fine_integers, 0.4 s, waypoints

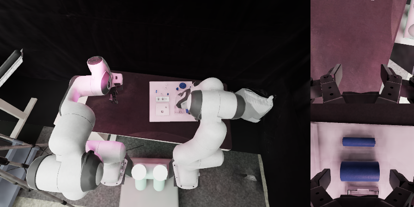R 422 -288 45, 0 0 -100, -100 -8 0, 85. L 342 230 314, -2 -10 -99, -99 -16 4, 58. Camera -163 -20 1209, 47 0 -88, 3 -100 2
42208,-28795,4454,-23044,21279,-10,8492,34155,23023,31442,23199,-19797,700,5752

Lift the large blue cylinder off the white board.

42257,-28799,3071,-23062,21277,14,8492,37170,18007,29443,23918,-15716,363,5800
